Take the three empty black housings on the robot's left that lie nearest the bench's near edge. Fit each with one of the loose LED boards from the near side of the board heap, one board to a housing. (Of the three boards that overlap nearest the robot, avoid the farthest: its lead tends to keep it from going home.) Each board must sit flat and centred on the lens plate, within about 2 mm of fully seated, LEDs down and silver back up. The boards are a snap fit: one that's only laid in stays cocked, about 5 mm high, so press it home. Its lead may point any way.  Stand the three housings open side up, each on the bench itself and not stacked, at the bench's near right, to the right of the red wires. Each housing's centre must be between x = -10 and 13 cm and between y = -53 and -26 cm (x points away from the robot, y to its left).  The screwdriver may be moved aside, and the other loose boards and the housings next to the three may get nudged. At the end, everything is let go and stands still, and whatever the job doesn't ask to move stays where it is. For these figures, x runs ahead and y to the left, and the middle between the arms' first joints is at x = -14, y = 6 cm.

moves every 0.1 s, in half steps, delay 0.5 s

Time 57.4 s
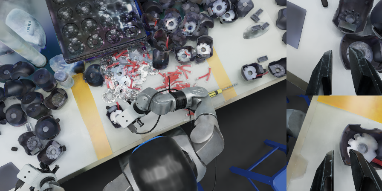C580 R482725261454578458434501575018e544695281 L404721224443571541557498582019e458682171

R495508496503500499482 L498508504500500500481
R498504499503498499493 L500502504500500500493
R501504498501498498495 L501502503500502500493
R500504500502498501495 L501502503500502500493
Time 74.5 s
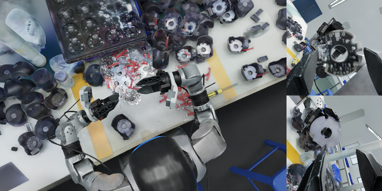C580 R493680287404495474496406533036e555705266 L481684280584464540490416446057e448700221

R477502492496494498500
R456504485493490497500
R445508480489488495500
R444506482491490496500
R451506483495494496500
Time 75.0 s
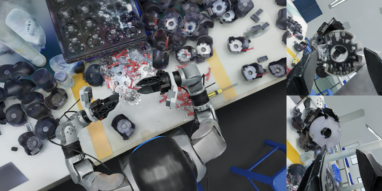C580 R493680287404495473496406533036e555705266 L481684280584464540490416447057e448700221

R458504486
R464504487
R478502490501498498476
R487500494503498499476
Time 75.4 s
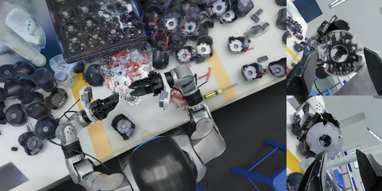C580 R487679285405494469494407536036e551705267 L481684280584464540490416447057e448700221

R495500498503498499485
R496498498503498499491
R497498497503498499491
R497498497503498499491
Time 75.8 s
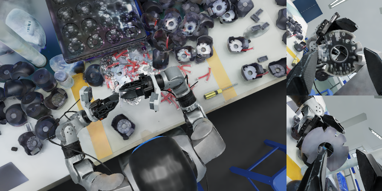C580 R480680282406494467492408539031e546706267 L481684280584464540490416447057e448700221

R497498497
hold
hold
hold
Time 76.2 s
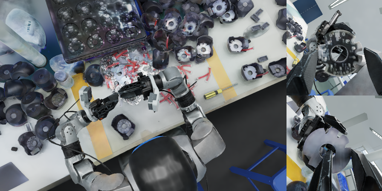C580 R479680282406495467491408539021e546706267 L481684280584464541490416446057e448700221

hold
hold
hold
hold
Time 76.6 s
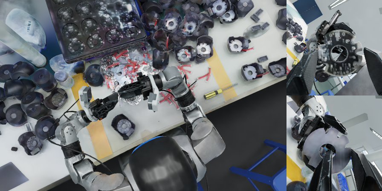C580 R479680282406495466491408538021e546706267 L481683280584463541490417446057e448700221

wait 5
L500502500499500502516
L500502500499500502516
L496496505503498499511
R503504503 L492490503505496498500
R503502503 L494492504
R503502503 L495494502
R501502503 L496496500
L497496501
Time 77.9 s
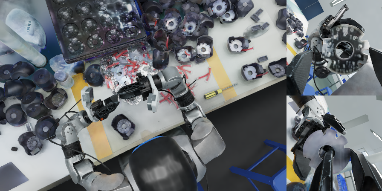C580 R478680281406496465490407536020e545705267 L482685280585466540490415449071e448700221

hold
hold
hold
hold
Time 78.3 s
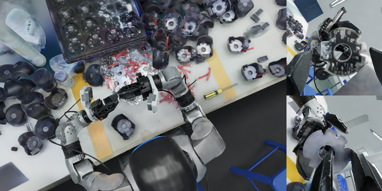C580 R478680281406496466490407537020e545705267 L482685280585465540490416447072e448700221

R501506498499500493490 L489504495
R501512498498500486490 L480508491
R501526492496500465490 L460520476500496511500
R502538486494498449490 L446532463497492521500
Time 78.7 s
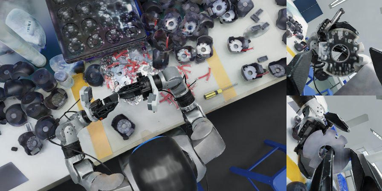C580 R478680281406496466490408537020e546706267 L481684280584464541490416447072e448700221

R504550482493496436490 L438540447498480545500
R502556481492496429490e528466545 L440538437499472563500
R504558482492500424490e524456554 L443532431500468574500
R505562483490502423490 L442526433500466579500
R505562478488504427490 L442524438503468578500
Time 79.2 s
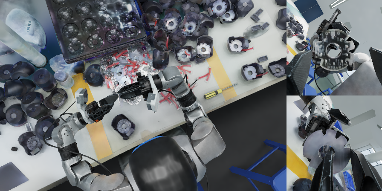C580 R479683281406506466480411540019e547705268 L476686277584467542493416447072e446697217

R507566484493510427490e485450550 L441520441504468576500
R509572489497516427490e481446548 L435518443506468577500
R511574490500520430490 L429520443504466580500e550486421
R507574488501526437490 L424522440504464585500e561498426
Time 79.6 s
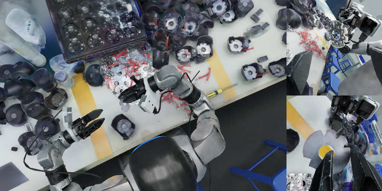C580 R480692278417542463445428543019e551699276 L465693266582499557531417453072e442691201

R511572494507530440490 L420524434502462586500
R511570496512532444490e445462522 L423524436497466582500
R509568500514534447490e438460517 L428522440496468575500
R510556502511528459490 L446516454495478557500
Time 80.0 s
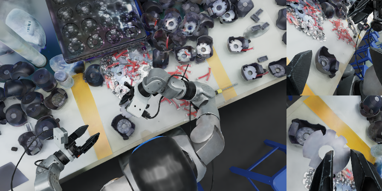C580 R481702274440571463422459548019e548691284 L456699254564531570570438464072e447684183

R508542501507522470490 L461514465496482540500
R504518511505514485490 L478510480494492524500
R497502512504508495490 L487510485495494511500
R494494513504504502490 L492508488493496506500
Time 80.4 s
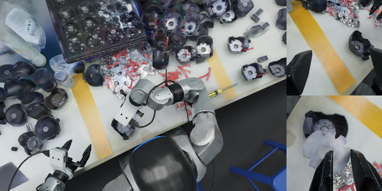C580 R482714271464589473420485558019e539686287 L445702243530551581595476480072e458684172

R491492511505504504490 L494508489495496502500
R491492511505502504490 L494510489493496501500
R491492511505502504490 L494510489493496501500
R492492509505502504490 L493508490495498502500
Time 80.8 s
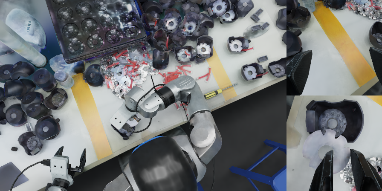C580 R484721269479595478424498565019e532683288 L440703239512555583599496488072e465685169

R492492508 L496504494
R496496505 L497502497
hold
hold
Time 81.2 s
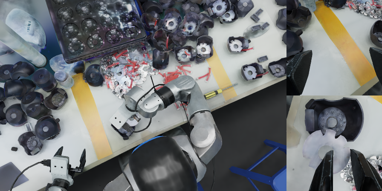C580 R484721270479595478425499566019e532683288 L440704239511556582599497488072e465685169

hold
hold
R491504490
R482506481
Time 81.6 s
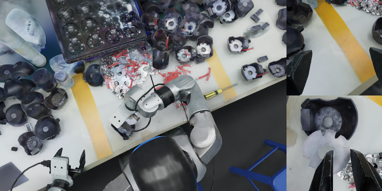C580 R483721271477595480425496567019e532683288 L439704238510557581599498489072e466684168

R467518466
R457526459503504497490
R467540470505504498490
R485548489506504501490
R499552502507504503490
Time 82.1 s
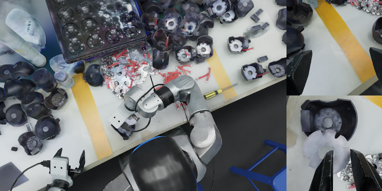C580 R482721270477595479425496566019e531683287 L439704238510557581599498489072e466684168

R501548498507500503490
R501540498505498502490e510516493
R503534497504498502490
R508526491500498500514
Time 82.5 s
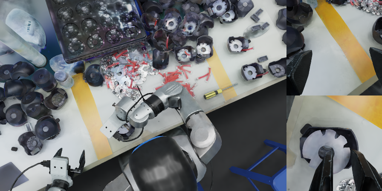C580 R476725263476595480426495567019e523686283 L439704238510557581599498489072e466684168

R511520490501498498508
R508510492501498498505
R507506494
R510494498
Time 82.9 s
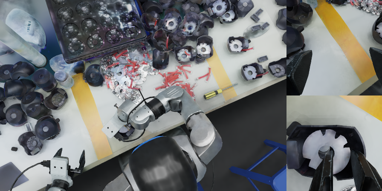C580 R475732264474595485427491568019e525690281 L439704238510557581599498489072e466684168

R512482499
R521484492488498497500
R529492484477498492500
R524508480477498492500
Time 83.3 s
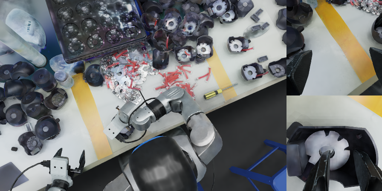C580 R476734263473595485427490567027e526691280 L439704238510557581599498489072e466684168

R514518478483498495500
R505526483489498495500
R502526486493498497500
R507524490496500494500
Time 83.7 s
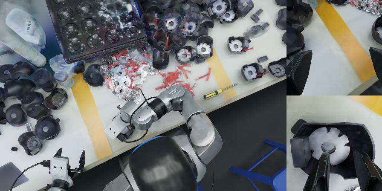C580 R478732263474595483427492568027e527690281 L439704238510557581599498489072e466684168

R517524492497502492500
R522528494498504490500
R527530494497504488500
R525528493497502488500
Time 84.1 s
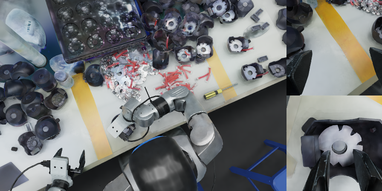C580 R480734261477594475427500568027e530692281 L439704238510557581599498489072e466684168

R524526491497502488500
R517518492497500492500
R510512491498500495500
R508496492496498498500
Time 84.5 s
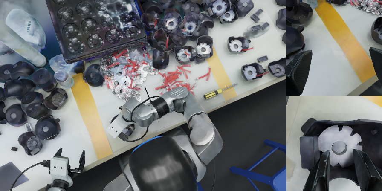C580 R479735261476594474427500568027e530693281 L439704238510557581599498489072e466684168

R508486497498498499500
R513462501
R514440508
R502444514488496508491
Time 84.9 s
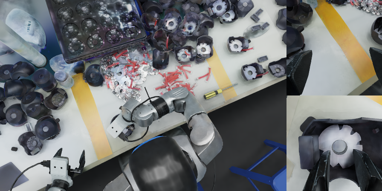C580 R479736261476594475427500568027e530693280 L439704238510557581599498489072e466684168

R486458516477494514491
R467476520468492523494
R457486523465492526500
R463492521470492524500
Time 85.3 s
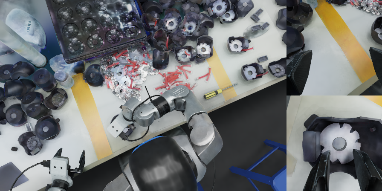C580 R480732262476594475426499568027e530691282 L439704238510557581599498489072e466684168

R469492517476492520500
R483494504484494512500
R493496497490496507500
R500498491495498502500
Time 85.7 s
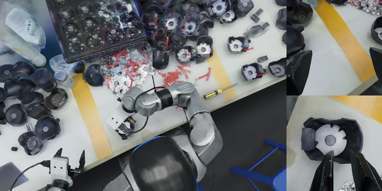C580 R477725266468588464425500566019e533690284 L439704238510557581599498489072e466684168

R500498491
R500500491
R501500492
R502500495
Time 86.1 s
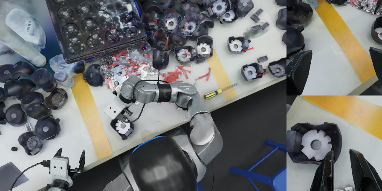C580 R472725270461580454423499564018e534691284 L439704238510557581599498489072e466684168

R502500496
hold
hold
hold
R495508496501504498500
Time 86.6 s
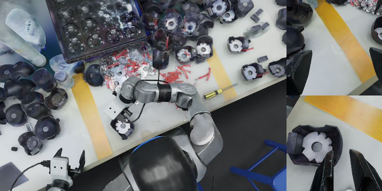C580 R472725269461579452423500564018e534691283 L439704238510557581599498489072e466684168

R488516493501508498500
R483526488501508498500
R481532487501506498500
R485534489
R487530490
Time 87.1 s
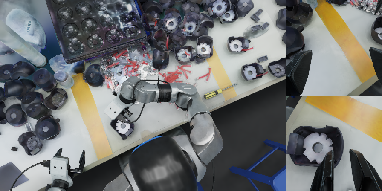C580 R472724268461578452423501563018e534691283 L439704238510557581599498489072e466684168

R491518496504500500482
R496510500504500502482
R499504502502500501493
R497502501502500501495
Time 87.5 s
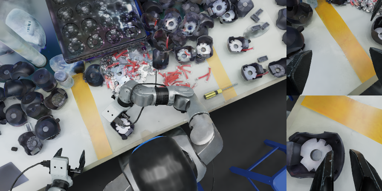C580 R470728266460578452425502566018e533693281 L439704238510557581599498489072e466684168

R499502502503500499495
R499502502503500499495
hold
hold
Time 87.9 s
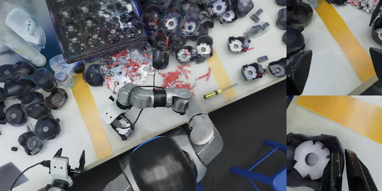C580 R469731265460578453426502567006e531694280 L439704238510557581599498489072e466684168

R501494503
R503486503
R507466505
R509450504
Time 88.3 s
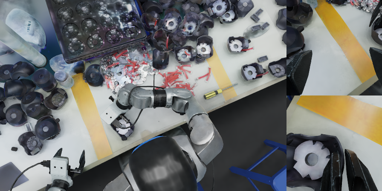C580 R468731264460578453425502567006e531694280 L439704238510557581599498489072e466684168

R505450502
R505460498
R502474496
R502484496
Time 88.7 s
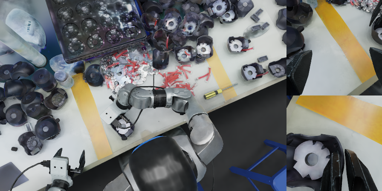C580 R469730265460579454426502567006e531694280 L439704238510557581599498489072e466684168

R499490497
R499492497
R499492497
R499492497
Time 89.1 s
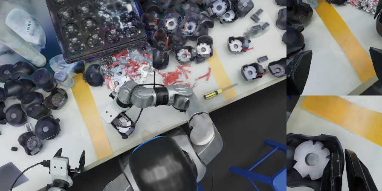C580 R470724266460580455426501567006e532692282 L439704238510557581599498489072e466684168

R499494497
R501496498
R500496500
hold
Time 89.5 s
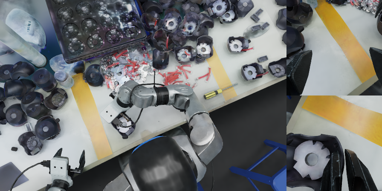C580 R470724266460580455426501567006e532691283 L439704238510557581599498489072e466684168

hold
hold
hold
R511500505498506499495
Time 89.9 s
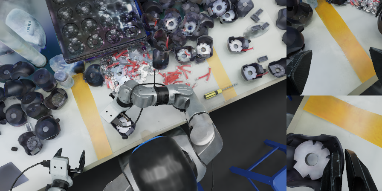C580 R470723266460579454426501567006e532691283 L439704238510557581599498489072e466684168

R522500510498510499495
R551498523497524501495
R573494532496534500495
R602490547496548500495
R614484554495554502495
R624484561495560502495
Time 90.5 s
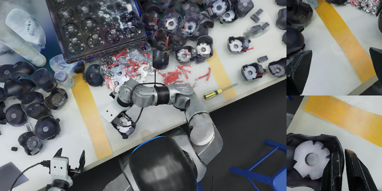C580 R471722267459579454427501568006e534691283 L439704238510557581599498489072e466684168

R623480563497560503495
R622480565497560503495
R625482568499560502495
R626484571499560502495
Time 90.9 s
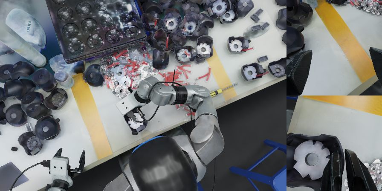C580 R486723273451578462444505583006e549694281 L439704238510557581599498489072e466684168

R629488574502562501495
R633492576503562499495
R637496576503562497495e543472442
R638502574502562496495e534472454
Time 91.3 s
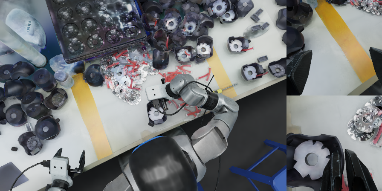C580 R509721283440577479478509597006e570693270 L439704238510557581599498489072e466684168

R641504573502562496495
R641508573504564495495
R647514569502564495495
R650518566501564492495
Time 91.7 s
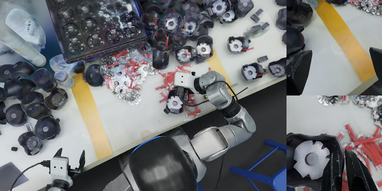C580 R531720295437577501514510598006e581691257 L439704238510557581599498489072e466684168

R655522566502566490495
R651520564503564488495
R651522560501562487495
R636520549499554488495
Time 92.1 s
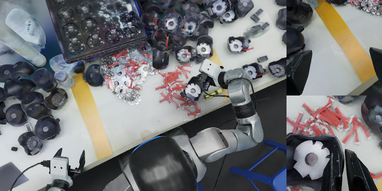C580 R554721307442578524548509587006e584688252 L439704238510557581599498489072e466684168

R624520537498548490495
R590528520498534490495
R565536507495522491495
R539538495495510491495
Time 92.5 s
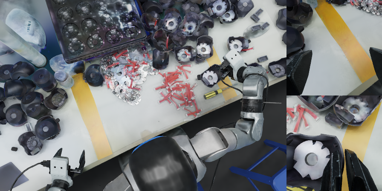C580 R576724319456578545577506564006e584687255 L439704238510557581599498489072e466684168

R526538490494504493495
R519522491495502491514
R513514490495500491514
R514510489494500493511
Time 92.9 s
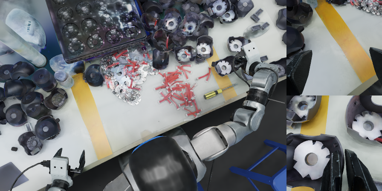C580 R592727327471577556590504542006e582686263 L439704238510557581599498489072e466684168

R514506489494500493500
R516504489494500493500
R515502491495500491500
R511502494496500494500
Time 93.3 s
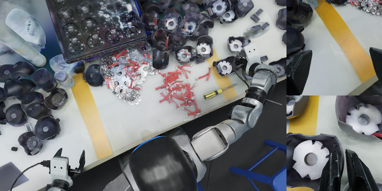C580 R595731327472578557592504540012e581686265 L439704238510557581599498489072e466684168

R507500494
R504502495
hold
hold
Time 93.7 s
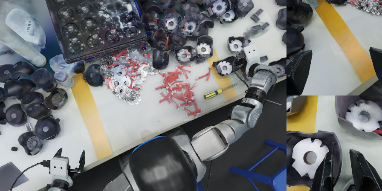C580 R595732327473579556592503540019e581686265 L439704238510557581599498489072e466684168

hold
R501486498
R502472496
R504440491
